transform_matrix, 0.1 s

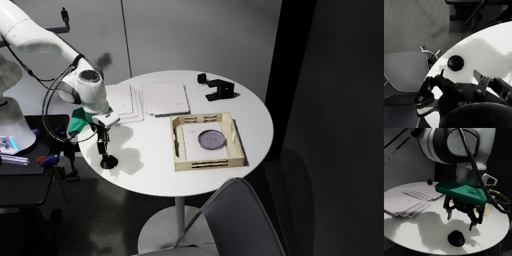R 488 -238 76, -1 0 -100, -11 99 0, 88. Camera 828 -1202 1006, 0 76 -65, 100 0 0
matrix: -0.994 -0.109 -0.006 0.488 -0.109 0.994 0.004 -0.238 0.005 0.005 -1.000 0.076; gripper: 0.088

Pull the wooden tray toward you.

matrix: -0.995 -0.100 -0.006 0.483 -0.100 0.995 -0.003 -0.238 0.006 -0.002 -1.000 0.078
